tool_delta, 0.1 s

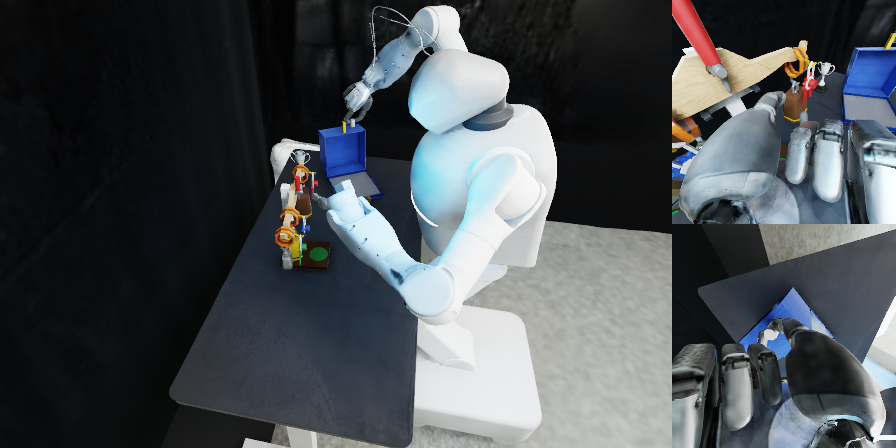R 70 771 1478, -16 95 26, 95 8 30, 16, tips -51 -81 195, -47 -103 195, -27 -76 98, -7 -80 92, 11 -87 83. L -46 761 959, -52 -5 85, 54 76 37, 39, tips -50 73 198, -49 121 198, -22 76 100, -3 78 94, 16 85 83. Camera 973, 0 67 74, 100 0 0

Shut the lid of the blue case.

R490500491500498500484t500500500i500500500 L500500500500500500502t500500500i500500500l500500500
